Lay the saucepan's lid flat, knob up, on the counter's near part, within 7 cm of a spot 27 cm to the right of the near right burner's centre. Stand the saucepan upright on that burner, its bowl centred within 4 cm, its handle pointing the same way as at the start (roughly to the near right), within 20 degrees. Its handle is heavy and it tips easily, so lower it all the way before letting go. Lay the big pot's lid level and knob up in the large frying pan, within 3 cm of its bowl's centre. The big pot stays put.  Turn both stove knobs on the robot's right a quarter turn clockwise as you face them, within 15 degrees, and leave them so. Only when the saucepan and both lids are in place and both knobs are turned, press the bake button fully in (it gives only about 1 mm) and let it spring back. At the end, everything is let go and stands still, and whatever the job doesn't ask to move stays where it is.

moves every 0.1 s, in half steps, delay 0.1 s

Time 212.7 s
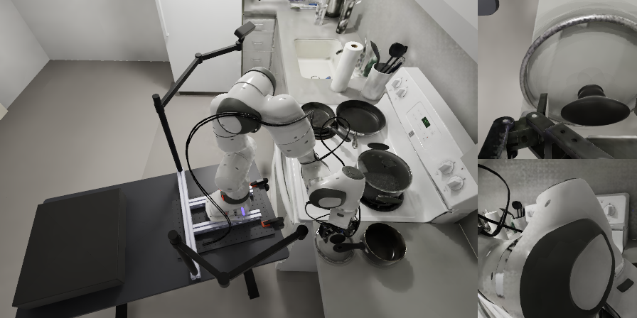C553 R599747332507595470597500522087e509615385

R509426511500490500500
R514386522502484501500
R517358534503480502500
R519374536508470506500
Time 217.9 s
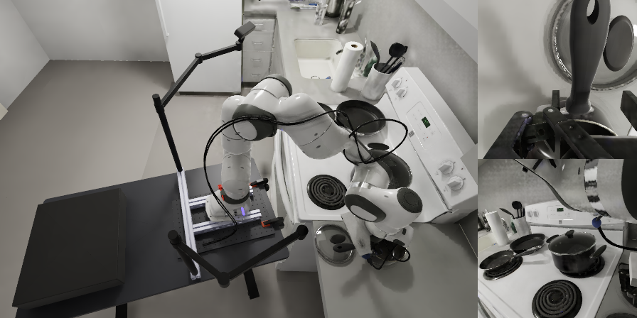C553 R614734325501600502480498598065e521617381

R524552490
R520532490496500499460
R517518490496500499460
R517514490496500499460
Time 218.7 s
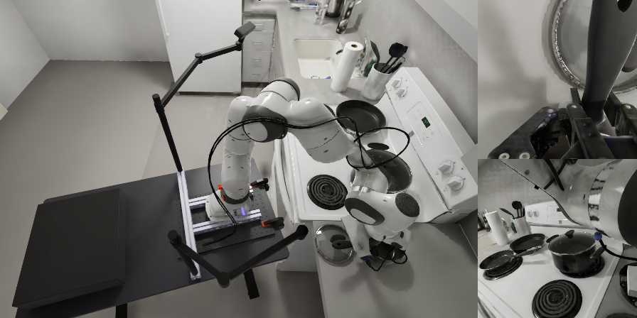C553 R615740325500600501481499598030e527619381

R510514493497500500470
R507512493
R504510495
R498508496
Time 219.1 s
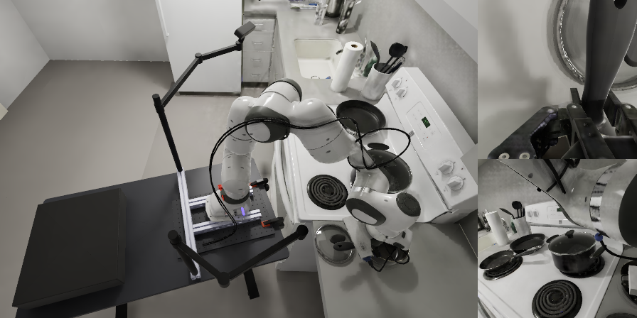C553 R617741325500600500481500598030e528619381

R496506499
R489482502
R485458504
R459426515
R437398526
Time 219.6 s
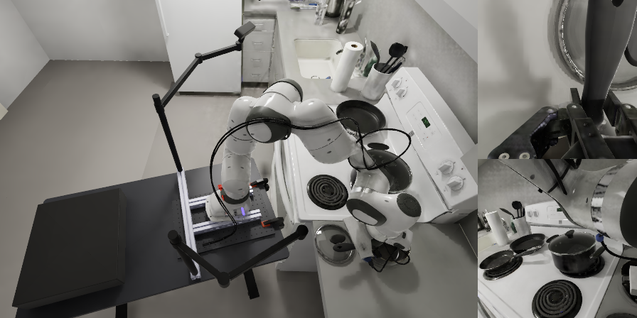C553 R617741324500600500481500598030e528619381

R440400526
R449414523
R459440520
R465462514
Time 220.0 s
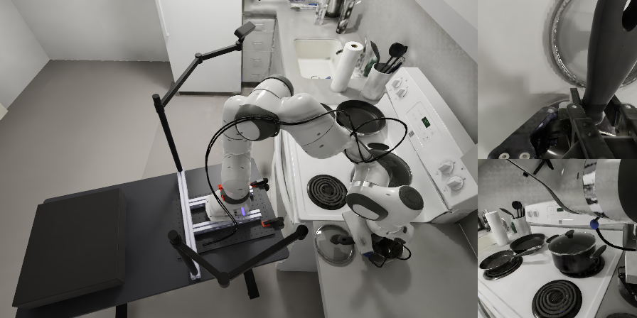C553 R614733326499600500480500598030e521617381

R470472511
R477474508
R485474507
R495476504
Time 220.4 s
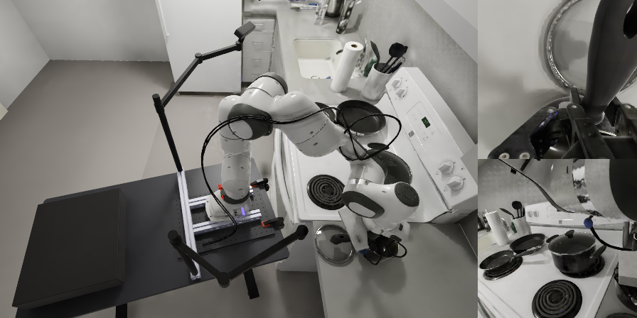C553 R610731327498600500481500598030e517616381

R502480501
R503488500
R504498498
R502504497
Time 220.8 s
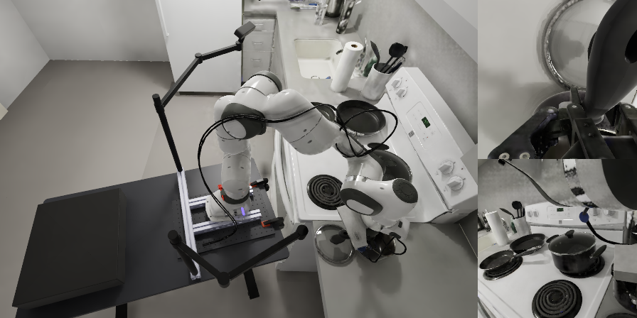C553 R609728328500600500481500598029e513616381

R502506497
R502506497
R502506497
R502506497
R502506497
R504506498
R504506498
R504506498
R505514486
R506522475
R511528464
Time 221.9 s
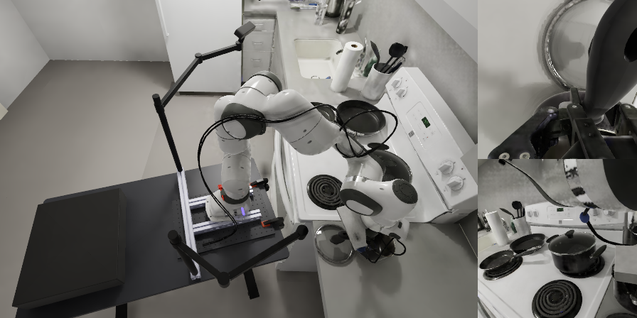C553 R609728327500600500482500598029e513616381

R520532455
R528530451
R538528451
R542528452
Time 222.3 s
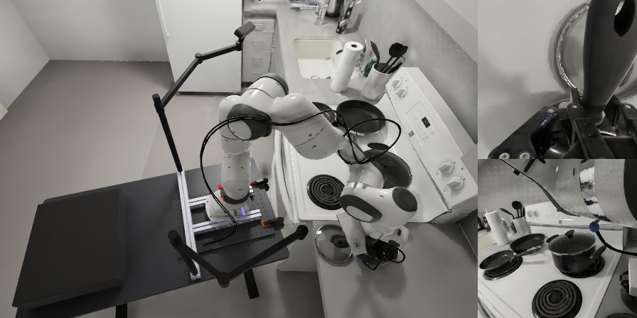C553 R609733322498600499483501598029e518617380

R540528455
R534524463
R525524471
R521522478504498495490
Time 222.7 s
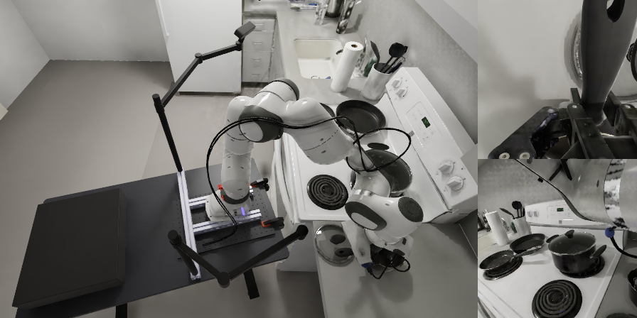C553 R612737317498600498482501598029e525619380

R517520483504498495490
R517516487504496495490
R515514489504496495490
R515516489505496494490
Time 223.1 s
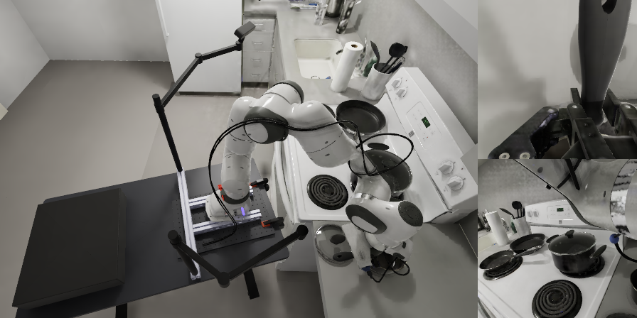C553 R612740316497600498483501598029e528620379

R515518489505498494490
R513520489504498495490
R511518491504498495490
R513518492504496495490
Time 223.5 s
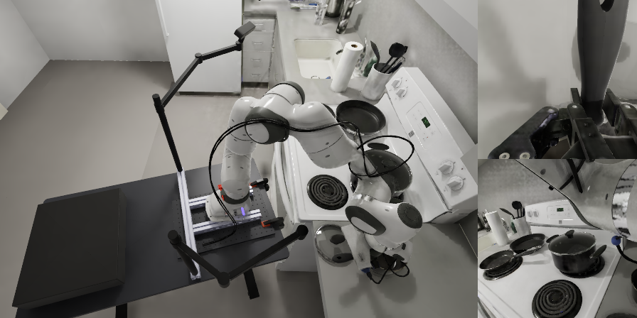C553 R613741315498600499483501598029e529620379

R512516494504496495490
R512516494
R512516494
R512516494
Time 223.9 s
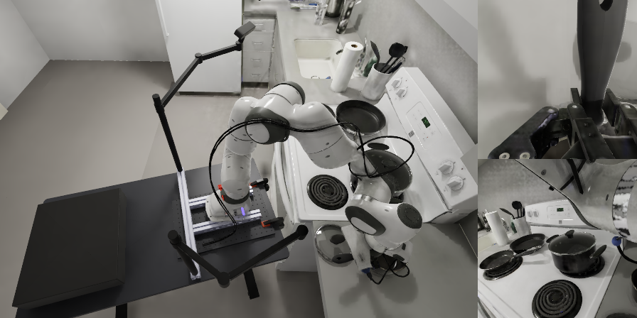C553 R613741315499600499482501598029e529620379

R509514494
R507512497
R504508501
R503506502
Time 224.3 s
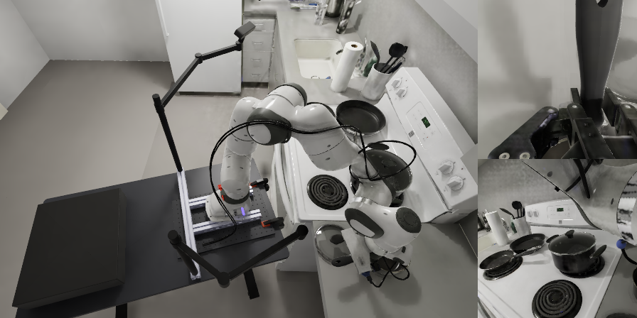C553 R614742314501600500481500598029e531621378

R502502504
R502498504
R502496504
R500496503
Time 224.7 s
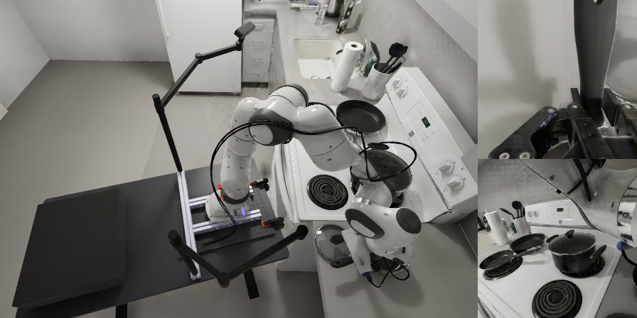C553 R614743314500600500481500598029e532621378

R500494503
R499494502
R499494502
R499494502
R499494502
R503492502
R506488502
R510484503
R512480504
R513478502
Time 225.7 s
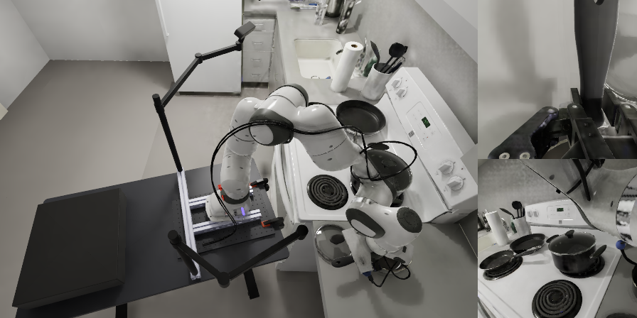C553 R615743314500600500480500598029e532621378

R512478504
R509482501
R504486501
R502488501
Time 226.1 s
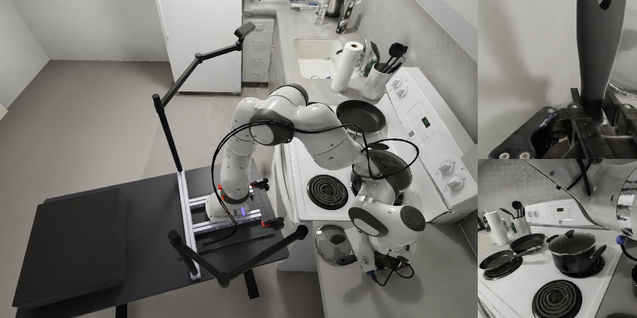C553 R617741315501600500480501598029e532621379

R499490502
R499492502
R497492500
R497494500
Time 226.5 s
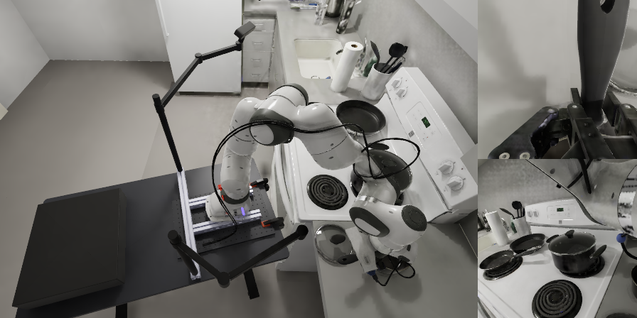C553 R617741315501600500480500598029e532621379

R497496500
hold
hold
hold
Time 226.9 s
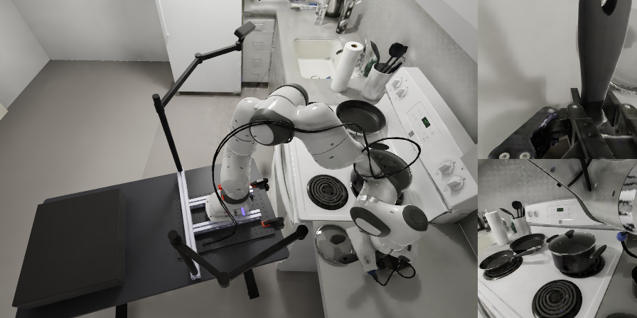C553 R617740315500600500481500598029e532621379

hold
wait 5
R499502502
R499504502
R499504502499500502524
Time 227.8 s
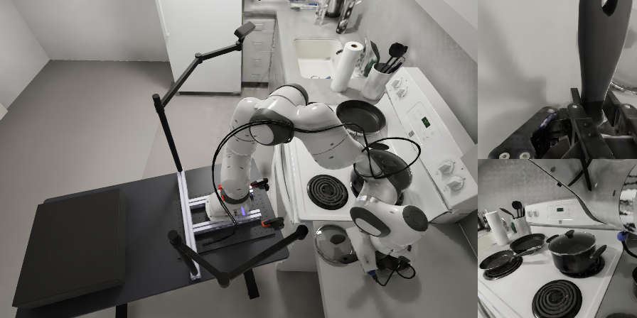C553 R617740315500600500481500598029e532621379

R499504502499500502524
R499504502499500502524
R497504500500500500515
R497504500
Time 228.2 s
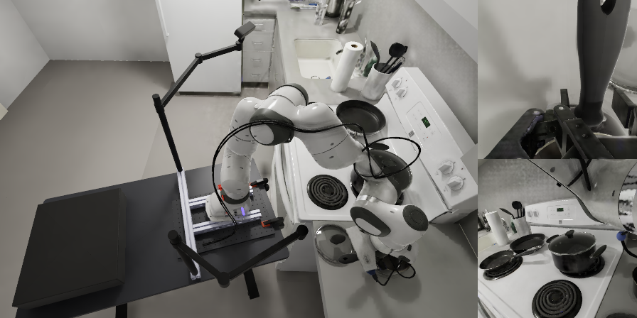C553 R617740315500600500481500598051e532621379

R497504500
R497504500
R497504500
R497504500
R497504500
R497504500
R498504499
R498466499500502500500
R501430498500506500500
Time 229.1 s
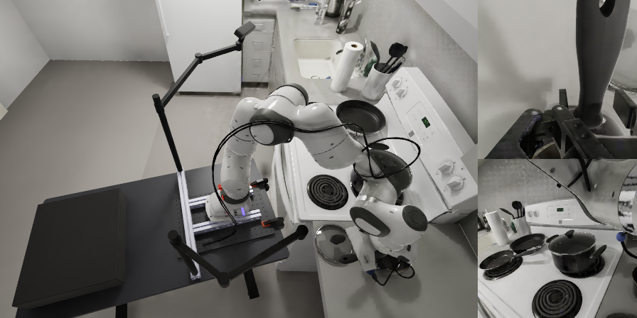C553 R617740315500600500482500598052e531621379

R509410494500520500500
R518400488500534500500
R526424484500542500500
R532452479499546502500
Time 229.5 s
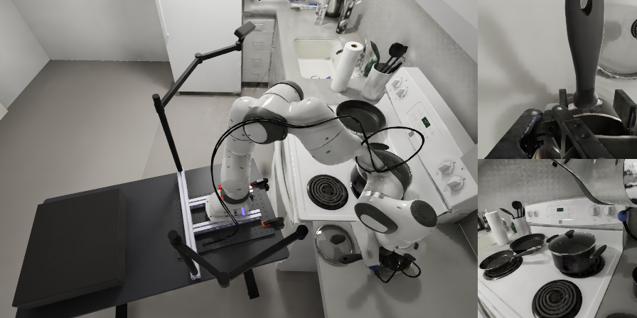C553 R618730314501600501493499600052e528620379

R536480477498548503500
R540496475499550504500
R547506472499550504500
R551512470499550504500
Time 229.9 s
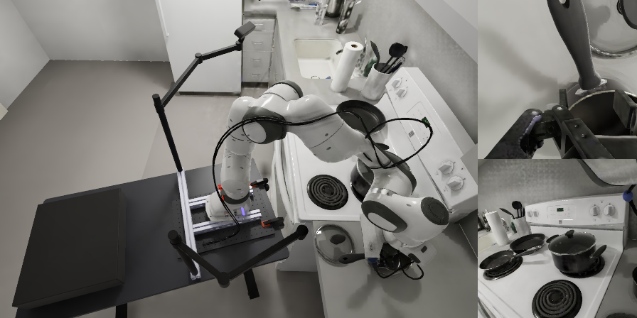C553 R621724312502600500518499598052e528620379

R546512477500536503500
R544512480502532504500
R542508483503530502500
R541506485503530502500
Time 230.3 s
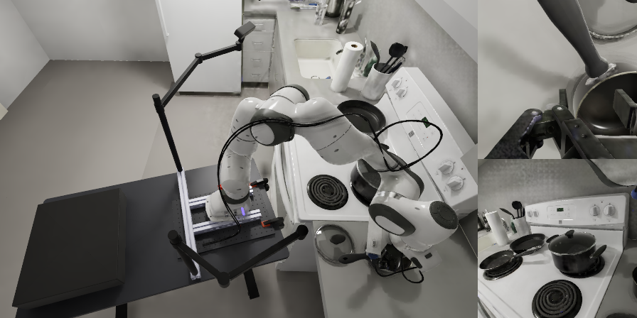C553 R624725309501600499537500593052e533622378

R537506487502524501500
R537506487502522501500
R537508487502524501500
R537508487502526501500
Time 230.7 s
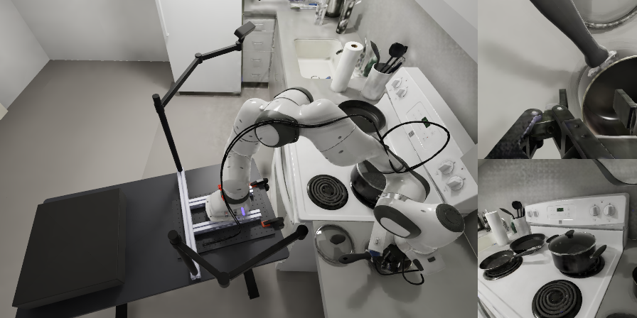C553 R627725308501600499549500587052e536623378

R533508489502520501500
R530508492502512501500
R525508496502506501500
R522506496
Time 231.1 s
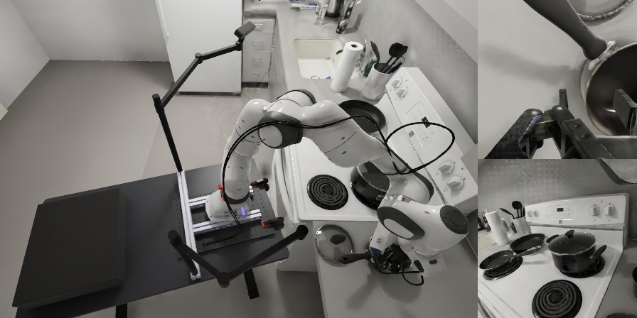C553 R629725307501600499556501583052e538624378

R521506498
R521506498
R518506496
R514506495
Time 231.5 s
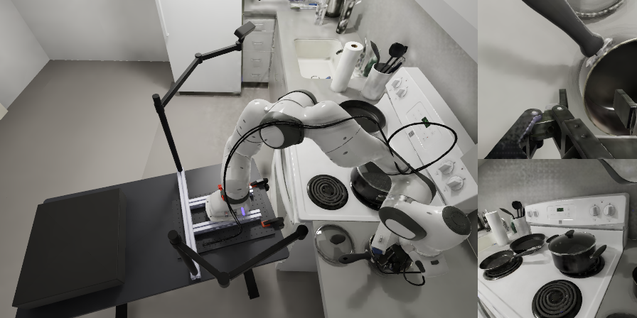C553 R630725307501600500558500582052e539625378

R507504497
hold
hold
R496496502
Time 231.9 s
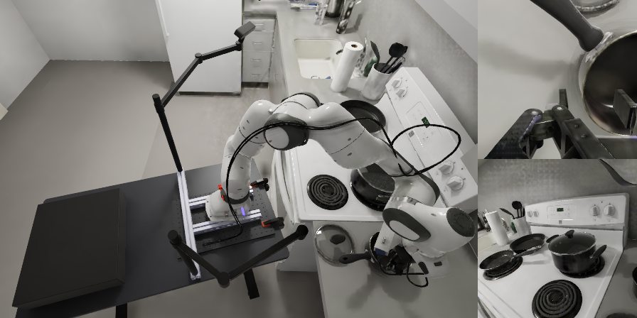C553 R632727306500600499558501582052e542626378

R496496502
R496496502
R496498505
R496498505
R496498505
R496498505
R496498505
R499520504
R502544504
R505568504503500500500
R510586500
R513588492
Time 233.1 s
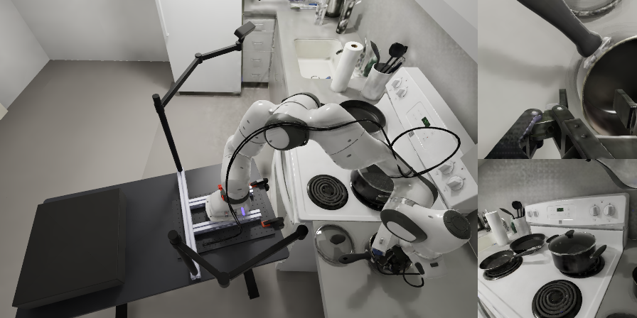C553 R631730308500600502559499581052e543627377

R514582488
R513564485
R511548485
R511532485497498498460
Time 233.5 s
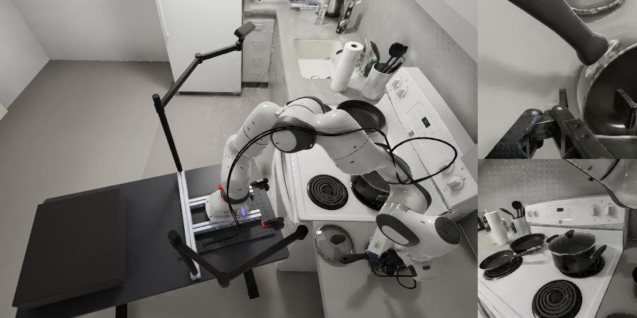C553 R632740308499600502559499581052e547629377

R508522486498498496460
R508518486498498496460
R507518487498498496466
R507518487497498498482
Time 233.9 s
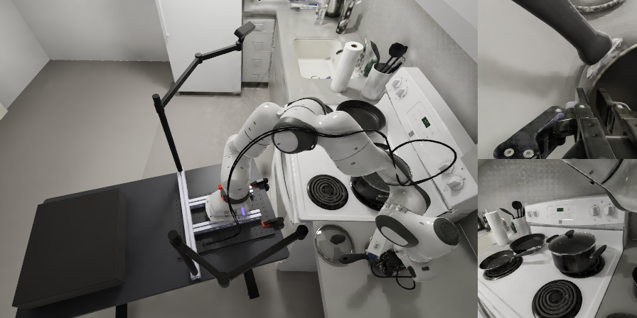C553 R632741308499600502559499581014e547630377

R507518490497498498490
R503518492498498499494
R497518493499498502495
R497518493499498502495
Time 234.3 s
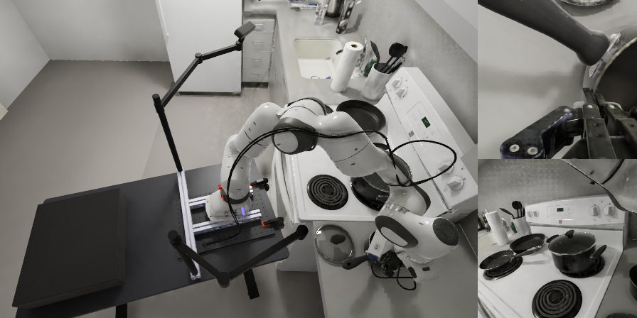C553 R633741307501600501559499581005e547630377

R496518495
R496518495
R496518495
R496518495
R496494495
R496472495
R490436507
R484402518
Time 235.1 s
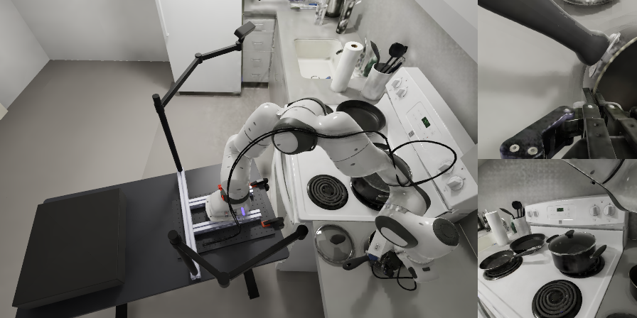C553 R634741307501600501558499581005e547630377

R484406518
R486420517
R486444509
R486464505498506503495
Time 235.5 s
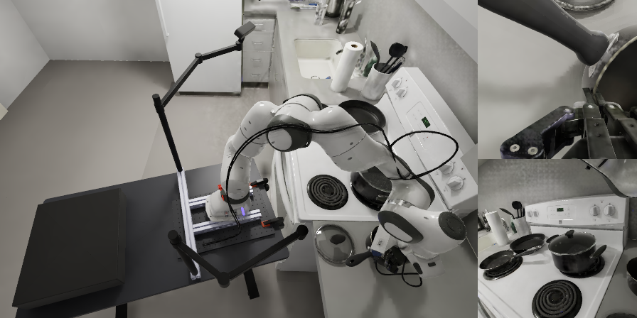C553 R633732309502600502556497583005e543627377

R486474502496506505495
R489478505498504503495
R492480504
R496486502
